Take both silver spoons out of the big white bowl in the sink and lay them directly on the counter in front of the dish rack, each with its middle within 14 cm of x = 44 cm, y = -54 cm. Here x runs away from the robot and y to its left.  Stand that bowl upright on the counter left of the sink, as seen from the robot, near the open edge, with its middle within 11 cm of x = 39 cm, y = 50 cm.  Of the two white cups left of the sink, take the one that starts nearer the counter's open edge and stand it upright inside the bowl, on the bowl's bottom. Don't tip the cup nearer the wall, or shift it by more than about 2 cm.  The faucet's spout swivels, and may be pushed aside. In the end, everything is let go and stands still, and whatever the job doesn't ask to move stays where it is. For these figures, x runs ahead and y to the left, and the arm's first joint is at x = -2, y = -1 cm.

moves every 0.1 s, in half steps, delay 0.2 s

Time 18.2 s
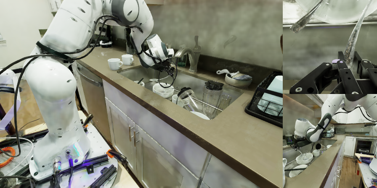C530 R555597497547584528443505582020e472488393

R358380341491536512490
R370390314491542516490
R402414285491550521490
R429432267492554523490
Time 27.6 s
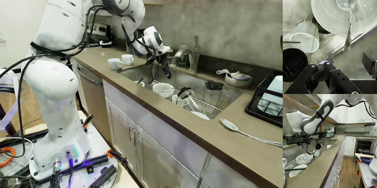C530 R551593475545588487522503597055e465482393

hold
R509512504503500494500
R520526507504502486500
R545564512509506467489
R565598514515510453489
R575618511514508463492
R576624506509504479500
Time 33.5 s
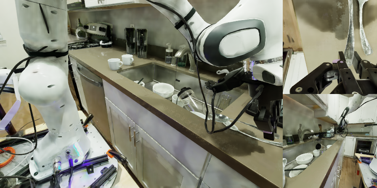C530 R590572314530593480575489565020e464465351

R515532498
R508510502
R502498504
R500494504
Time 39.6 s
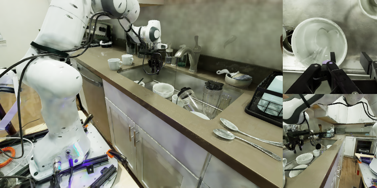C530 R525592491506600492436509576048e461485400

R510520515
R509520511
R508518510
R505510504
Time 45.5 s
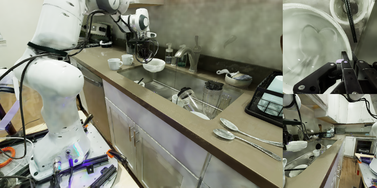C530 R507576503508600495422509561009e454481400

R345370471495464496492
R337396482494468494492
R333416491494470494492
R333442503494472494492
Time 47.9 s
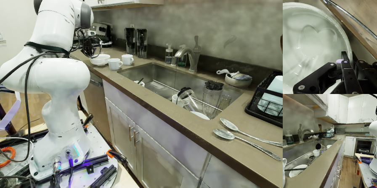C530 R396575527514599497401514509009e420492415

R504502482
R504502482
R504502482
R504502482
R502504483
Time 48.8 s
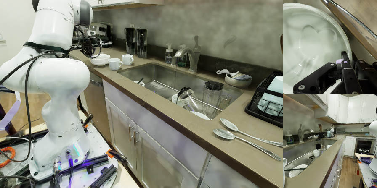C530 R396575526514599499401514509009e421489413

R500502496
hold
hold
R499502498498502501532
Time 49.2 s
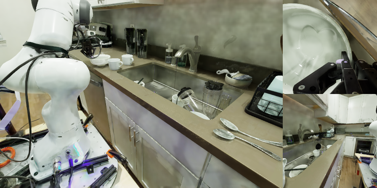C530 R396575525515599499401515508009e421488412

R499502498498502501532
R499500498498502501530
R496498500498500501521
R494482501499500503512
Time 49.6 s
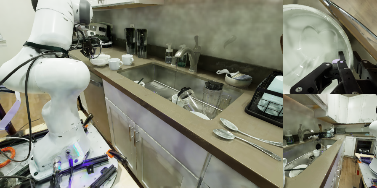C530 R397575525515599498402515509024e421488412

R492468502
R492426502
R493390504
R525372491499492507500
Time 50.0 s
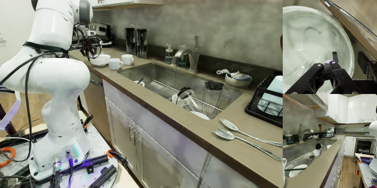C530 R398574524515599498402515510041e421488412

R558370477500486512500
R607404457499478519500
R644440441499472523500
R665470427497470524500
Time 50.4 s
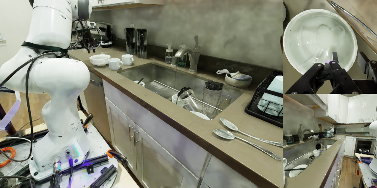C530 R400559524515599498402515510041e421484409

R668484423500468525500
R661488423503466526500
R653486425505466525500
R629486436505468522500
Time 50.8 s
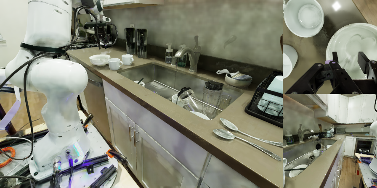C530 R428550514502600496400502497041e434473398

R610484446508472518500
R561490471509478511500
R524494489508484507500
R497496504506488503500
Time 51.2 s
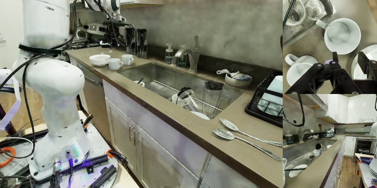C530 R451549503491599495401491486041e440468389

R488496511508492502500
R489496513508492502500
R492494514508494502500
R495494512507494501500
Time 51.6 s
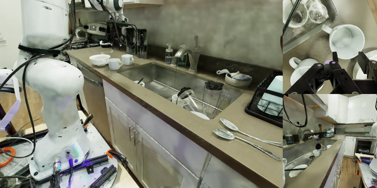C530 R453549501490599495402489483041e441467387

R498496508
R500498504
hold
hold
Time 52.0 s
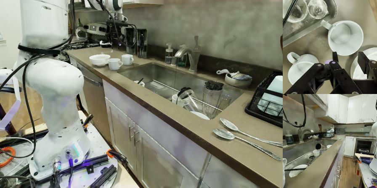C530 R452548503489599498403489480041e441467387

hold
R508516498
R512530498
R523566496
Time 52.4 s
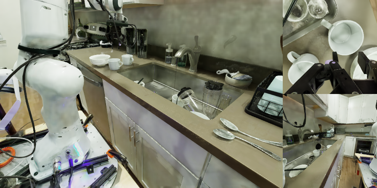C530 R452548503489599498403489479041e441467386

R529596495
R526616497
R518626499
R511604503
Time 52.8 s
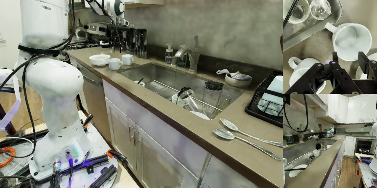C530 R455556502489599499403489480041e442467387

R506580506
R507546508
R509522509
R509510509
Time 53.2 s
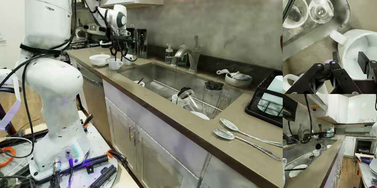C530 R456571501488599498403488480041e444469389

R509506509
R509506509
R509506509
R509506509498500496460
R507506508498500496460
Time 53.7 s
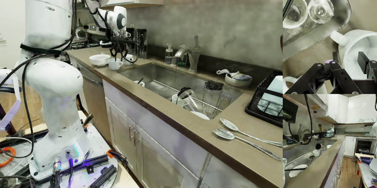C530 R456572501488599499403488480041e444469389

R503504510499500498463
R500502509499500498473
R499498507498500501483
R500498504498502501492
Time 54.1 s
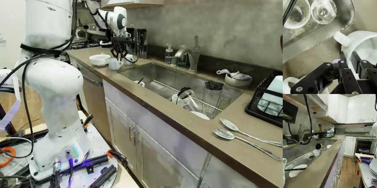C530 R457573501489599498403489479018e444470390

R500484500498502501494
R498468496498502501494
R496430493498502501494
R494394489
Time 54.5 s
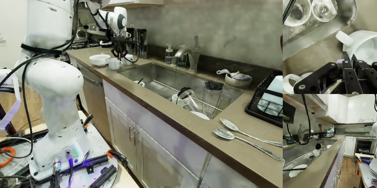C530 R457573503489599499403489479007e444470391

R491362487
R482342485
R448364506
R415396528
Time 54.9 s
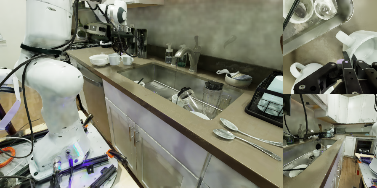C530 R458562504490600498403490479007e443470390

R388440553
R377472568
R380494580
R385502586
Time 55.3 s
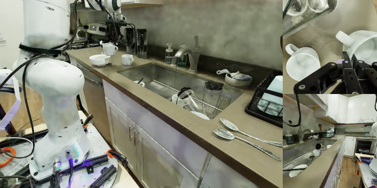C530 R450547507491600499403491479007e441468389

R402520579
R418534570
R446556548
R469572531
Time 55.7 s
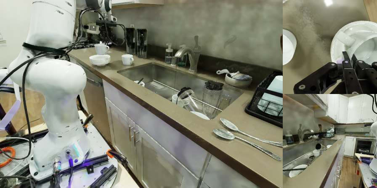C530 R432548519491600499403491479007e438475400

R486578517
R495576512
R497556506
R497540499
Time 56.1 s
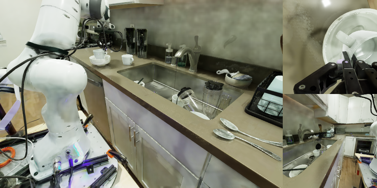C530 R425562525490599496403489479007e437483408

R497514495
R499500494
R499500494
R499500494
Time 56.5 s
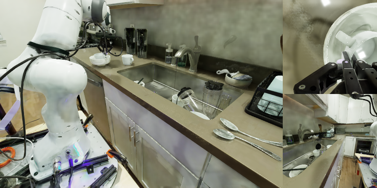C530 R425568526489599496403489479007e438485409

R499500494
R499500494
R498500492
R500500491
R500500491
R501500493
R501500493
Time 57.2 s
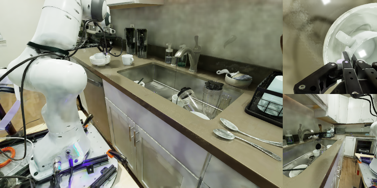C530 R425569526489599498403489480007e438484409

R499498494
R498498496497500499520
R496496497497498499520
R497496499497498499519
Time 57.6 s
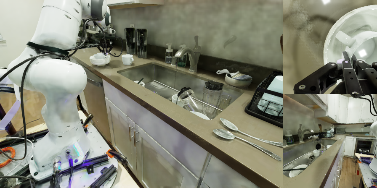C530 R425569525489599498403489480007e438484408

R497494499498498501509
R500482500
R500468500
R502430499
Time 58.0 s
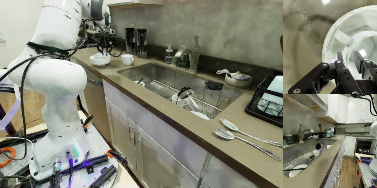C530 R424569525489599498403489480027e438484408

R502394499
R500376488500500500540
R500372479500500500540
R498412480498500501540
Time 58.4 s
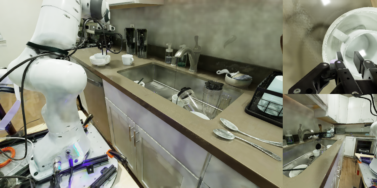C530 R425561525490599498403489480028e438482407

R495450487497500504532
R495482496497500504523
R494498501497500506513
R495500503497500506500
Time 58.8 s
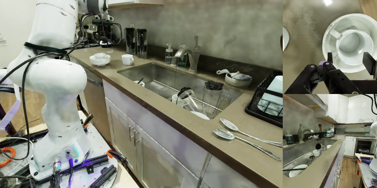C530 R425547522492600499402492479061e436479403

R495500503498500505500
R496500505
R498500508
R499500507
